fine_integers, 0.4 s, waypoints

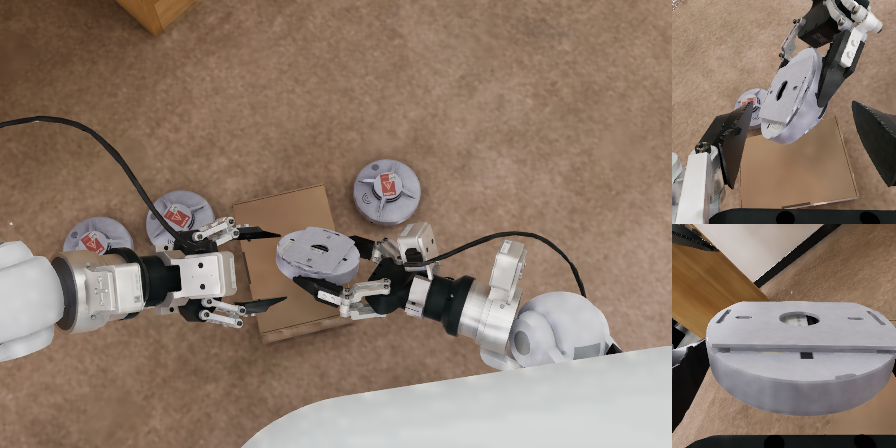R 366 25 219, 49 85 -17, 59 -47 -66, 97. L 345 64 280, 12 -77 -62, -95 8 -29, 67. Camera 102 37 1192, 30 -5 -95, -16 -99 0
36639,2472,21911,-18231,-2911,-9828,9681,34510,6409,28033,15624,-19550,10472,6696

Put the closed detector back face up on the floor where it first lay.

36469,2471,21614,-17038,4427,-3997,5634,34242,7769,26243,12721,-21118,12618,6588
